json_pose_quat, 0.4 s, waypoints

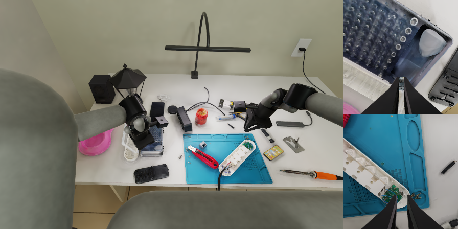R 490 -249 107, 0 26 -97, 99 -14 -4, 13. L 439 164 65, 13 -4 -99, -84 -54 -9, 6. Base. Camera 61 60 639, 69 -1 -73, 0 -100 1
{"right": {"position": [0.490, -0.249, 0.107], "rotation": [0.099, -0.750, -0.648, -0.086], "gripper": 0.013}, "left": {"position": [0.439, 0.164, 0.065], "rotation": [0.013, -0.874, 0.480, -0.069], "gripper": 0.006}, "base": [0.000, 0.000, 0.000]}

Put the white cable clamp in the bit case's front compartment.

{"right": {"rotation": [0.098, -0.750, -0.649, -0.086], "gripper": 0.014}, "left": {"position": [0.443, 0.165, 0.055], "rotation": [0.017, -0.874, 0.480, -0.073], "gripper": 0.001}}
